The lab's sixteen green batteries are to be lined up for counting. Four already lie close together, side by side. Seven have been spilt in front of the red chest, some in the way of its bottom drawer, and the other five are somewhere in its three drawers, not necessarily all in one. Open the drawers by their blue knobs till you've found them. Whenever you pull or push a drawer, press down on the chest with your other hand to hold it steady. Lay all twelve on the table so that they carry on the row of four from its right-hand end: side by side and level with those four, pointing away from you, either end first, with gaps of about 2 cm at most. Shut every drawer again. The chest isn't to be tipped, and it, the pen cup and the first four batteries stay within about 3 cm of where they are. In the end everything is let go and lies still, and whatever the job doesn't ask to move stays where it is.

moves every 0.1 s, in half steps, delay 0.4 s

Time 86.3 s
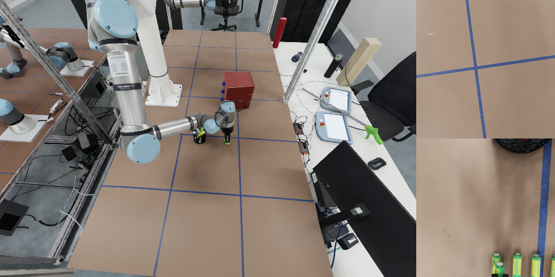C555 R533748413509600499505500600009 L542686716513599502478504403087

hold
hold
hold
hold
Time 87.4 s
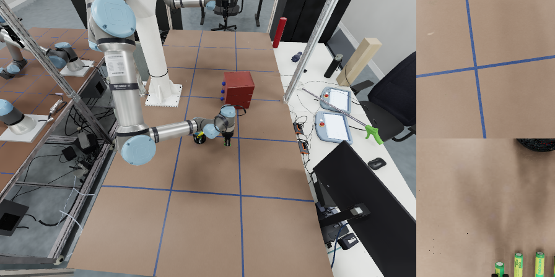C555 R533749408508600500506500600009 L542686716513599502478504403087

R498514504500500500514
R500508504500500500507
R500504504500500500507
R500502504500500498507
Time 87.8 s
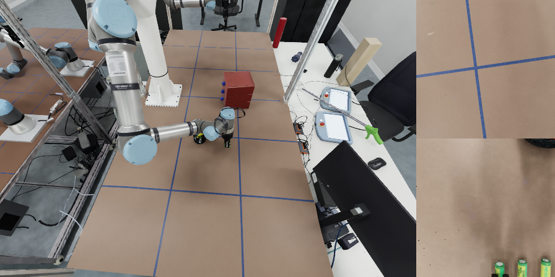C555 R533752408508600500506500600009 L542686716513599502478504403087

R500474504
R500446504
R494416534500498494500
R492392561499498490500
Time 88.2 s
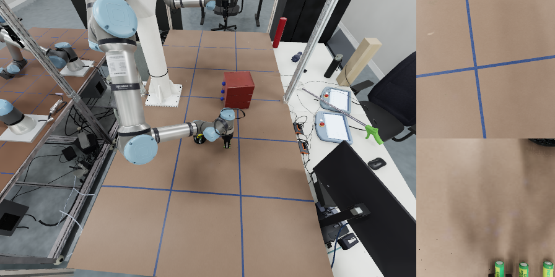C555 R533754408508600500507500600016 L542686716513599502478504403087

R489384597499496484500
R486384623501496480500
R482388642500494476529
R484416613501496482529
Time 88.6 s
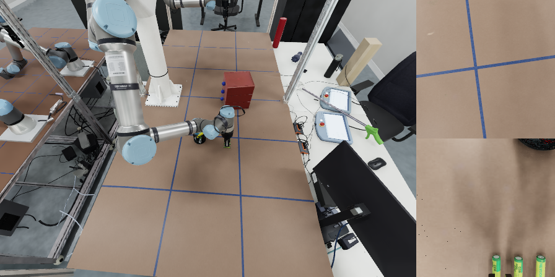C555 R532748409509600500506500600015 L542686716513599502478504403087

R482416618501494480529
R482414623501494480529
R481406638500494478514
R480398650500494476500
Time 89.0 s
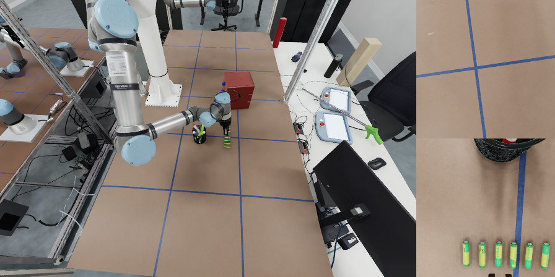C555 R531735422517599500505499600015 L542686716513599502478504403087

R484420617501494480500
R484418619501494480500
R482416623500494478500
R481408638500494476500
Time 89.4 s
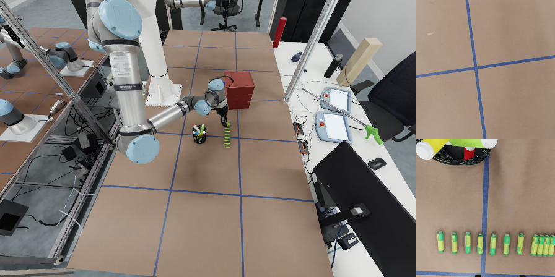C555 R529724437525597500502499600044 L542686716513599502478504403087

R480400650500494474500
R484420617501496480500
R482418620501494480500
R482420614501494482500
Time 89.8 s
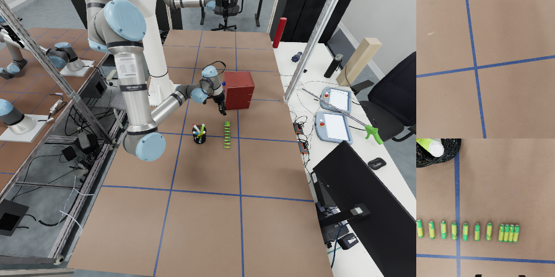C555 R528714452534594501500499600044 L542686716513599502478504403087

R482418618501494480500
R486436591501496486500
R490456565501498490500
R493474539502498494500
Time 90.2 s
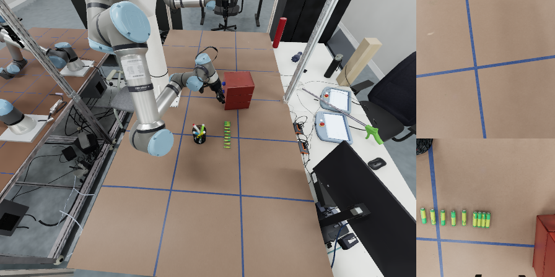C555 R526704467543590502497499600044 L542686716513599502478504403087

R495486520
R497492510
R496496506
R498498504
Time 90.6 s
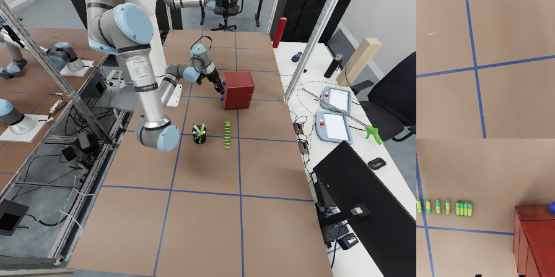C555 R524696478548587503496499600044 L542686716513599502478504403087

R498498504
hold
hold
hold
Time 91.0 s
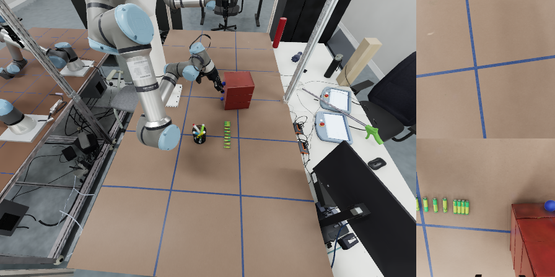C555 R524695480549587503495499600044 L542686716513599502478504403087

hold
R500506522500500498500
R499516572497498490500
R494528639497496480500
R484534700498494472500
R470528729500492468500
R464520707502492470500
R468512651502494478500
R478506592501496486500
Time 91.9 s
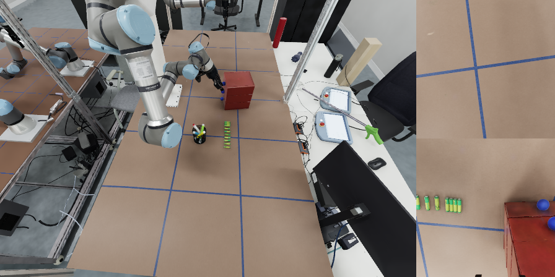C555 R524696488553585503494500600044 L542686716513599502478504403087

R487502549502498494500
R494502522
R497502510
R498502504
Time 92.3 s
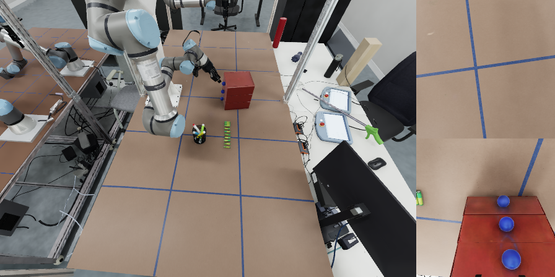C555 R520699512562578505491500600044 L542686716513599502478504403087

hold
hold
hold
hold
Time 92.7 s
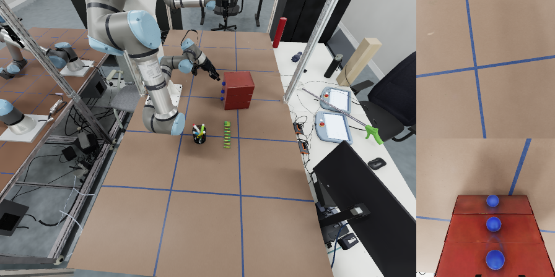C555 R519699516564577506490500600044 L542686716513599502478504403087

L506500494
L524504474
L550508444498498498500
L582512404496496496500
L611518358492492497500
L633524306490490495500
L648528255486490495500
L616524296488492497500
